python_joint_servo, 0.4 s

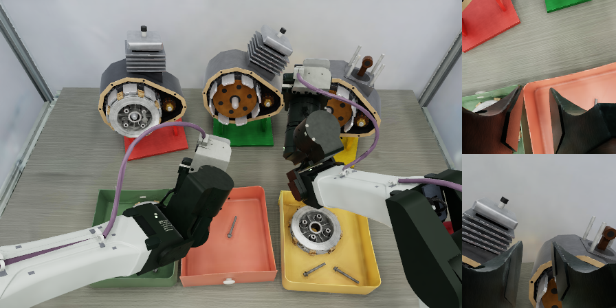R joints 26 115 69 71 33 -19, 540 -149 276, 93 -14 34, -18 -98 10, 32. L joints -48 94 56 2 -41 -10, 360 73 130, 89 0 -45, -12 -97 -23, 31. Camera 4 0 709, 60 1 -80, 2 -100 0
right.servo_j([0.457, 2.016, 1.200, 1.235, 0.569, -0.338])
right.gripper.move(0.032)
left.servo_j([-0.841, 1.646, 0.976, 0.037, -0.722, -0.178])
left.gripper.move(0.031)

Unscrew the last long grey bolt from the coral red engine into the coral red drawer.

left.servo_j([-0.724, 1.631, 1.024, 0.139, -0.852, 0.119])
left.gripper.move(0.032)
